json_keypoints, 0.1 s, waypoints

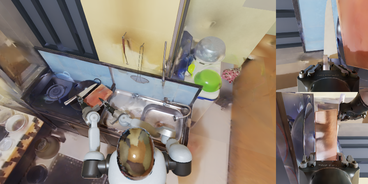R 563 306 306, 68 73 1, 0 -1 100, 56. L 572 481 374, 79 58 -19, -20 -5 -98, 16. Camera -122 -12 1498, 53 -1 -85, -4 -100 -2
{"right": {"points": [481.1, 218.5, 304.6, 562.9, 306.8, 267.6, 562.6, 306.2, 343.5]}, "left": {"points": [477.2, 410.8, 397.1, 568.3, 479.9, 356.6, 575.6, 481.7, 391.8]}}

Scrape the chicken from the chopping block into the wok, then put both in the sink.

{"right": {"points": [472.6, 173.3, 304.8, 553.5, 262.1, 287.7, 553.6, 261.8, 323.0]}, "left": {"points": [477.1, 410.9, 396.4, 569.9, 480.3, 363.5, 573.9, 481.4, 383.1]}}
